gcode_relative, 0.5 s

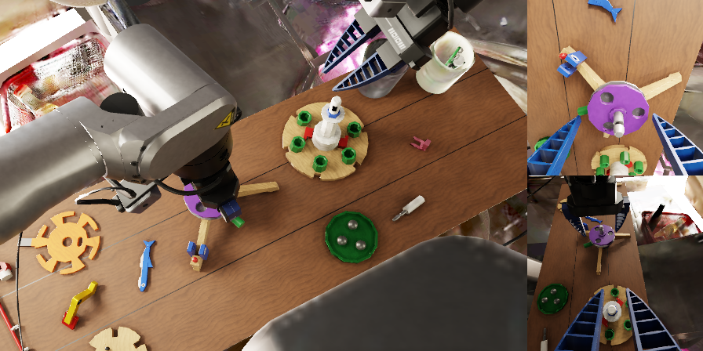R 398 -229 353, 4 74 -68, 100 -4 2, 27. L 371 -15 238, 0 -2 -100, 99 11 0, 91. Camera 131 19 878, 32 -16 -93, -45 -89 0

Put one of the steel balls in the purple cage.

T1 G91 G1 X-101.9 Y24.8 Z-72.5 A-20.8 B-0.2 C7.0 S33.9
T2 G91 G1 X0.2 Y-1.2 Z8.7 A0.0 B0.0 C0.0 S91.7
